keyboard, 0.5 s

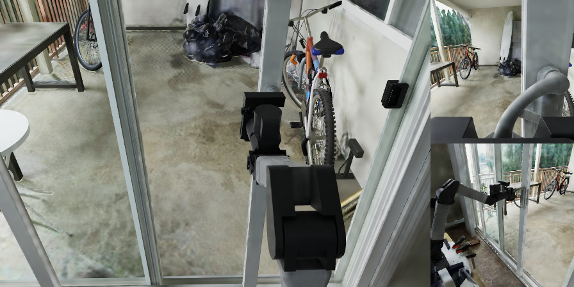R 92 463 782, -10 -5 99, 99 5 10, 20. Camera 723, 0 57 82, 100 0 0

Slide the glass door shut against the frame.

> d119 s5 e10 x20
